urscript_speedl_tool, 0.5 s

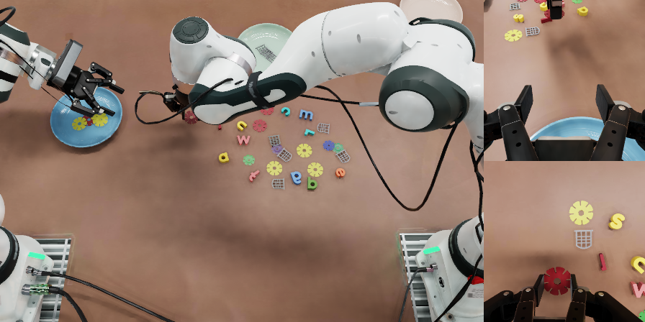R -130 1007 597, -9 99 5, 99 10 -4, 38. L -328 986 624, 82 54 -19, -23 0 -97, 70. Camera 1083, 0 91 42, 100 0 0

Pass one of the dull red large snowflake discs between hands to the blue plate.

speedl(in_tool([0.012, -0.008, -0.086, 0.18, 0.01, 0.11]), a=5) # right
rq_move(254) # right
speedl(in_tool([0.110, -0.022, 0.090, 0.00, 0.16, 0.00]), a=5) # left
rq_move(53) # left
